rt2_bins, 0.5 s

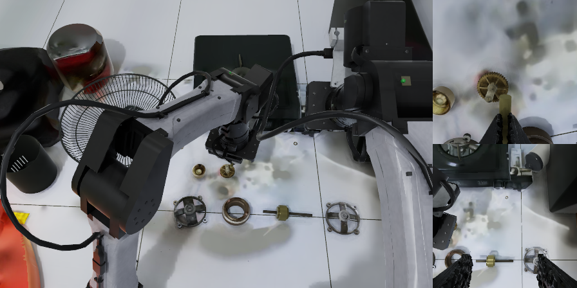R 295 -149 317, 57 3 -82, 7 -100 1, 52. L 336 -2 78, 11 -3 -99, -21 -98 1, 6. Camera -96 -17 779, 55 7 -83, 12 -99 0

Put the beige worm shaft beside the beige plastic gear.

0 116 89 163 131 114 103 115 124 101 101 129 129 161 255
